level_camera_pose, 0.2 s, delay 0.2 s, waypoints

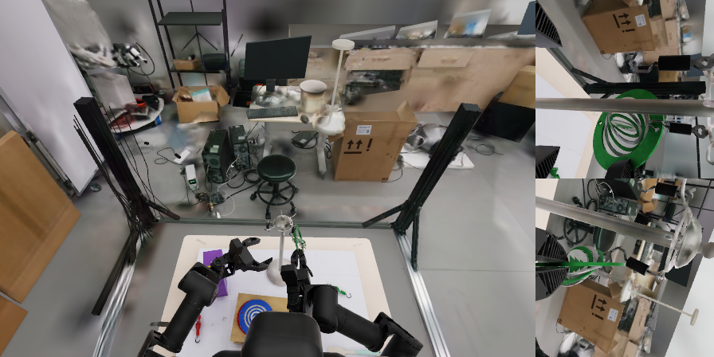R 115 970 553, 10 20 97, 94 -33 -3, 4. L -2 1018 602, 83 24 51, 52 1 -85, 94. Camera 1256, 0 71 71, 100 1 0
R529743388510520597594467497004 L499754401583524551552501415094

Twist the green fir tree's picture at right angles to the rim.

R526744388509527596598479497000
